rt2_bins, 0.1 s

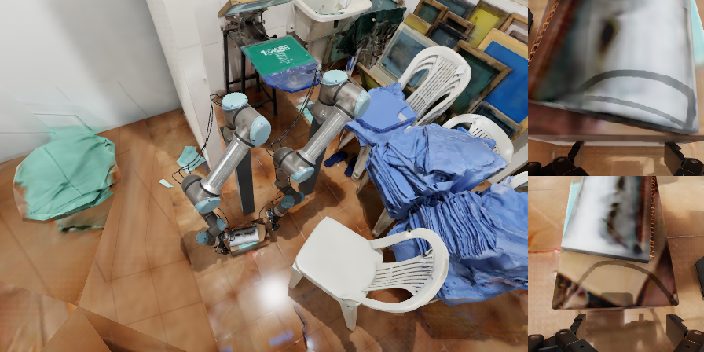R -233 161 -700, 4 40 -92, 100 -2 3, 88. L -249 473 -783, 3 -40 -92, -100 -2 -3, 88. Camera -914 440 999, 52 -19 -83, -34 -94 0

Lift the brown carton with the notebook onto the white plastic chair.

0 127 128 124 128 128 128 0 128 128 128 128 128 128 0
